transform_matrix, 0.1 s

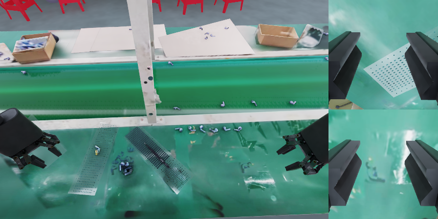R 481 -427 103, -1 9 -100, -99 -12 0, 39. L 479 332 102, -6 -6 -100, 73 -68 0, 38. Base. Camera 308 -45 613, 58 1 -81, 1 -100 -1
right matrix: 0.121 -0.993 -0.010 0.481 -0.988 -0.122 0.094 -0.427 -0.095 -0.002 -0.996 0.103; gripper: 0.039
left matrix: 0.676 0.735 -0.059 0.479 0.732 -0.678 -0.063 0.332 -0.087 0.000 -0.996 0.102; gripper: 0.038
base: 0.000 0.000 0.000

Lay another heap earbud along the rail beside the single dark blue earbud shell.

done
